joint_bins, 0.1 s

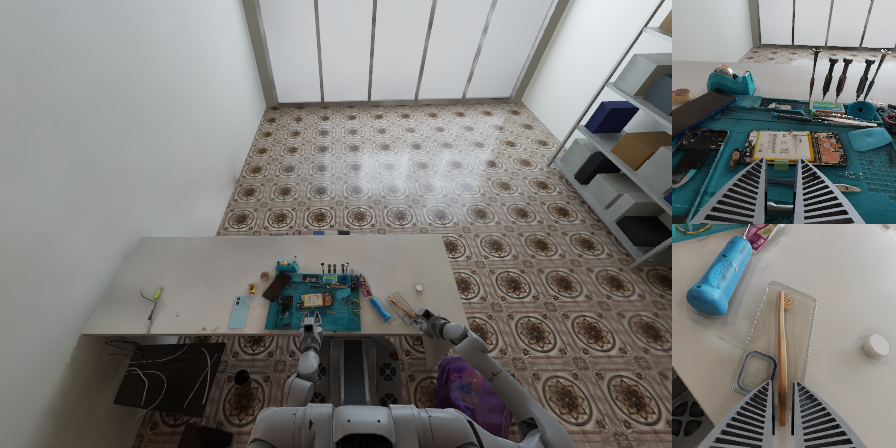R joints -119 -68 21 -135 33 -54 22, 449 -298 28, 53 23 -82, 70 -67 26, 19. L joints 121 5 12 -152 -10 53 25, 455 191 73, 86 7 -50, 8 -100 0, 29. Camera -52 34 1289, 66 3 -75, 1 -100 -3

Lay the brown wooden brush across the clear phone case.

127 128 132 126 129 125 130 46 128 128 128 128 128 128 128 67
